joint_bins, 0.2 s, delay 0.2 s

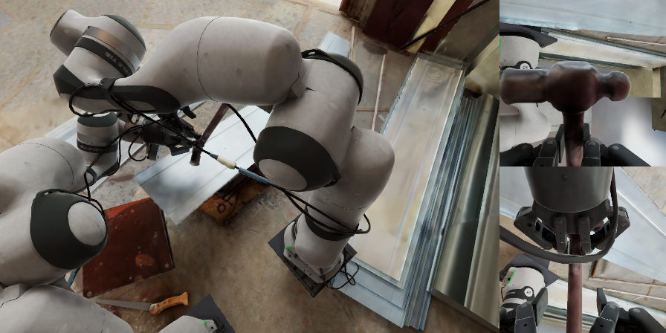R joints 22 7 1 -99 -13 76 -24, 447 -137 522, -37 -38 -85, 72 -69 0, 59. L joints 2 36 -23 -97 -53 87 -49, 436 -148 434, -67 -71 -23, 73 -69 0, 23. Camera 3 3 1115, 34 -28 -90, -64 -77 0

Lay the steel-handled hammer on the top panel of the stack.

127 124 127 115 128 137 128 169 128 128 128 128 128 128 128 1
